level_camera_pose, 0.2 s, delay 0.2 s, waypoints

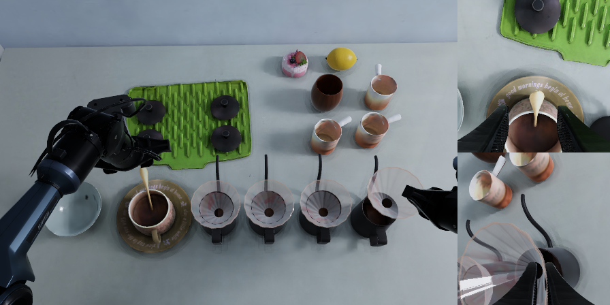R 315 696 247, -23 78 57, 87 44 -24, 6. L -218 700 332, -4 97 23, 98 0 18, 41. Camera 862, -4 90 44, 100 4 0
R579674312477578557587544476006 L445675333496597523598500518041

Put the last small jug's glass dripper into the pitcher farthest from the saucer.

R578673310475578558586545476000 L446675333496597523598500518040
